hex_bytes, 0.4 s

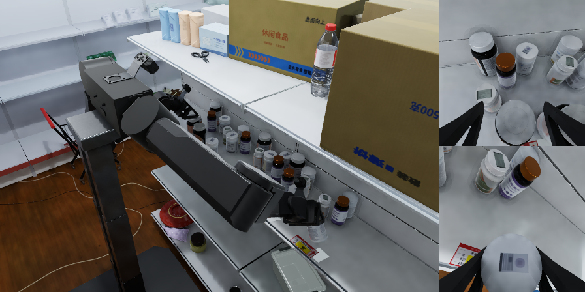R 291 761 711, 68 67 28, 71 -53 -46, 53. L -122 733 1352, 74 56 38, 46 0 -89, 71. Camera 870, 0 56 83, 100 0 0

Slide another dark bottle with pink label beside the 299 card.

80B7E97F97FD820BA1E049A86EE9DB94571370155C
